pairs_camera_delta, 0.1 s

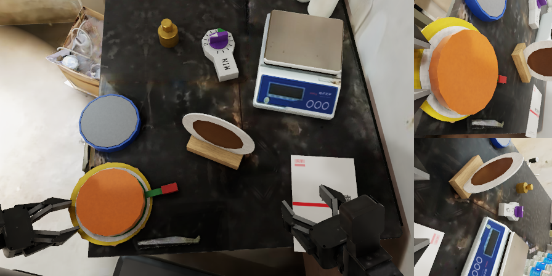R 175 111 595, -30 -50 82, 93 -34 13, 70. L -287 166 685, 75 -12 65, 41 85 -33, 50. Camera 719, 0 -36 -93

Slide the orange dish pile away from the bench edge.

R: position x=+0 y=+0 z=+0 rotation rx=+0.0 ry=+0.0 rz=+0.0 grip=+1 | L: position x=+11 y=-6 z=+1 rotation rx=+0.2 ry=+0.2 rz=-0.1 grip=-1
